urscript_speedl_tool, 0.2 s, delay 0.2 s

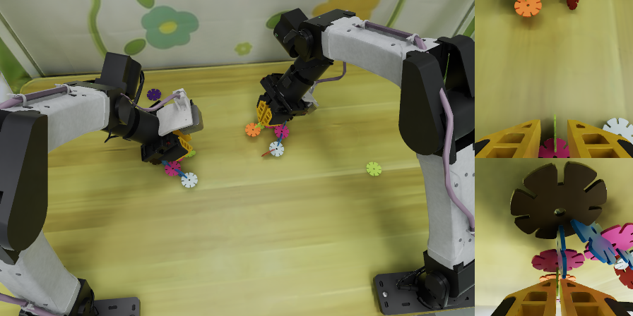R 89 693 433, -46 85 -26, 48 0 -88, 1. L -74 675 363, 67 73 11, 17 -1 -98, 18. Camera 736, 4 90 44, 100 -4 0

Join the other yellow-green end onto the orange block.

speedl(in_tool([0.000, 0.000, 0.000, 0.00, 0.00, 0.00]), a=5) # right
rq_move(255) # right
speedl(in_tool([0.000, -0.003, 0.003, 0.00, 0.00, 0.00]), a=5) # left
rq_move(209) # left
